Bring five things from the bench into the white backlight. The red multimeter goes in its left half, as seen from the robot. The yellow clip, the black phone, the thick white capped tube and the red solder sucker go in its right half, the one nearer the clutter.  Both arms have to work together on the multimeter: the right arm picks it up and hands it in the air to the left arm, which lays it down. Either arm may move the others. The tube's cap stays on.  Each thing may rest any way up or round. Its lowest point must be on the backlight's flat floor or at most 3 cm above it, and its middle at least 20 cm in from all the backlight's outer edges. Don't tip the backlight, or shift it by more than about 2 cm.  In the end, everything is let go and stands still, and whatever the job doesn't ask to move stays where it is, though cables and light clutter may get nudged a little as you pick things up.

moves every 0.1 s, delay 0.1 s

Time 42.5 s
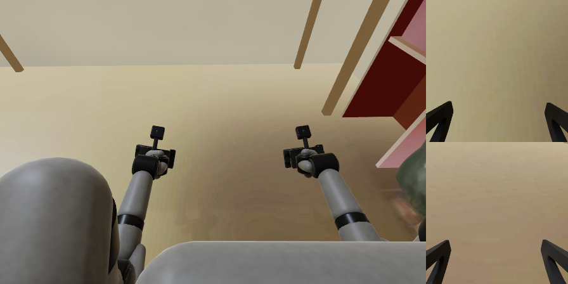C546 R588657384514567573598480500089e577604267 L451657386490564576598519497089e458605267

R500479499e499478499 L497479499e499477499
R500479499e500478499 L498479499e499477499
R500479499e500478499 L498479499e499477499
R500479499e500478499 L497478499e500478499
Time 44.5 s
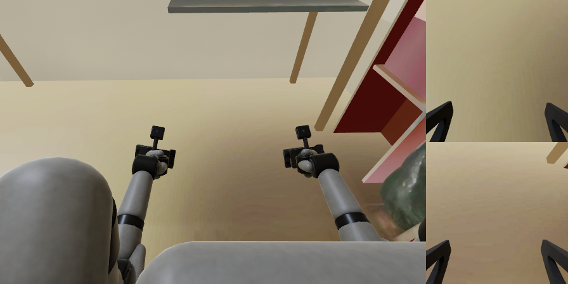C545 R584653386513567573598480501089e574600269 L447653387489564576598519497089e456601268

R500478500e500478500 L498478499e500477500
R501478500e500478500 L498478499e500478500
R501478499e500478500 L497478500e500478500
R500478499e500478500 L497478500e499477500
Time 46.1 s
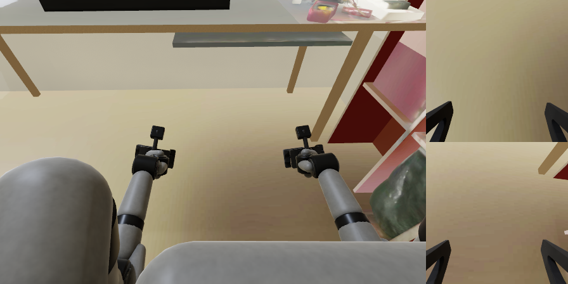C546 R582653382513567573598480502089e573600264 L445653381489564576598519498089e455600263

Re499498500 L498499499e500498500
Re499498500 L498499499e500498500
L497499499
L497499499
L498499499
L498499499
L498498500
L498499500
L497499499
L497500498
L497500499
L498499499
L498499499
L497499499
L497499499
L498499499
L498499499
L497499499
L498499499
hold
R500492500e500492500 L499493499e500492500
R500485500e500485500 L499486499e500485500
R500479500e500480500 L499480500e499479500
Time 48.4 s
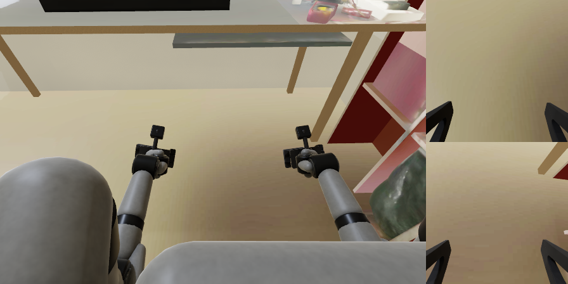C546 R582652382513567573598479502089e573599264 L445651382489564576598519498089e455600263

R500477501e500478500 L499478500e499478500
R500478501e500477500 L498479499e500478500
R500478500e500477500 L498480498e500478499
R500478500e500477500 L499479499e500477500
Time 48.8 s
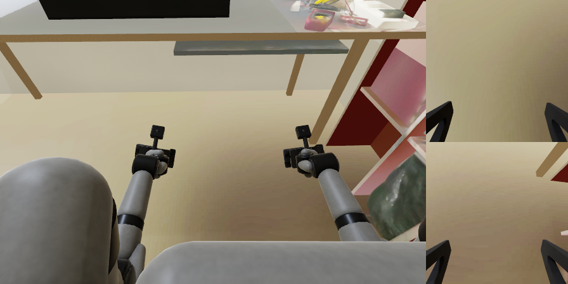C546 R587657382513567573598479501089e578604264 L451656383489564576598519497089e460605264

R500478500e500477500 L499478499e500477500
R500478500e500478500 L499478499e500478500
R500478500e500478500 L499479499e500478500
R501479500e500478500 L499479500e500478500
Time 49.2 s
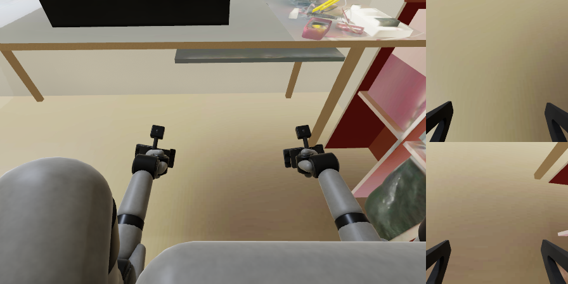C545 R585653386513567573598479501089e576600268 L448652386489564576598519498089e457601268

R501478500e500477500 L499479500e500477500
R500478500e500477500 L499479499e500477500
R500478500e500477500 L499479499e499478500
R500479500e500478500 L499479499e500478500
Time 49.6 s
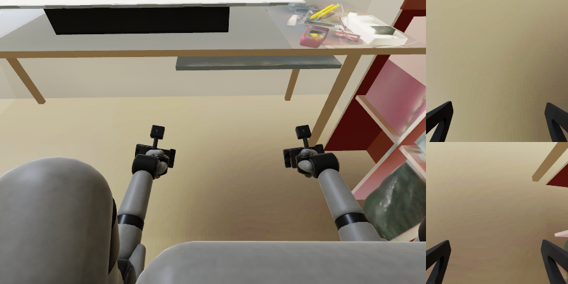C545 R581654386513567573598479502089e572602269 L444654386489564576598519498089e453602268

R500478500e500478500 L499479499e500478500
R500478500e500478500 L499479499e500478500
R500478500e500478500 L499478500e500478500
R500478500e500478500 L499478500e500477500
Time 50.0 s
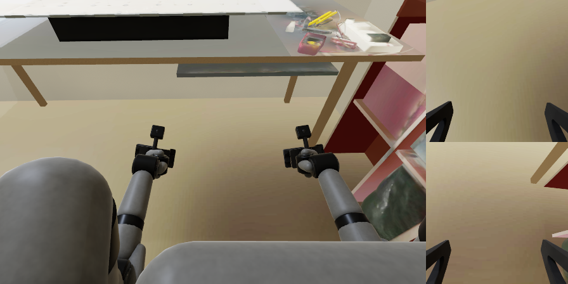C545 R585653382513567573598479501089e575600265 L448653383489564576598519498089e457601264

R500478500e500477500 L499479499e500477500
R500478500e500477500 L499479499e500477500
R500478500e500478500 L499478499e500478500
R500478500e500478500 L499479499e500478500
